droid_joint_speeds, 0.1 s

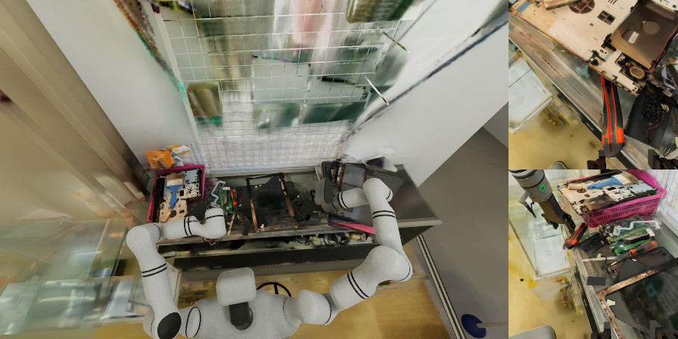R joints -95 -14 -1 -63 -1 -90 99, 338 -239 233, 22 65 -73, 95 -32 0, 48. L joints -106 -62 136 93 76 104 -305, 323 137 104, 24 23 -94, 70 -72 1, 55. Camera -52 -54 1022, 62 -3 -78, -8 -100 -3

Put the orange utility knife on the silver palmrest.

[0.00, 0.00, 0.00, 0.00, 0.00, 0.00, 0.00, 0.22, 0.22, -0.18, 0.23, 0.38, 0.35, -0.28, -0.26, 0.10]
